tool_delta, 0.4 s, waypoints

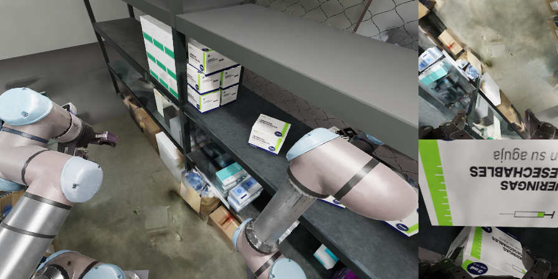R 693 750 643, 20 88 43, -91 1 41, 88. L -356 506 456, 0 87 49, -100 2 -4, 87. Camera 931, 2 72 70, 100 -3 0

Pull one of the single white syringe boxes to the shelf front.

R522501536499501500500
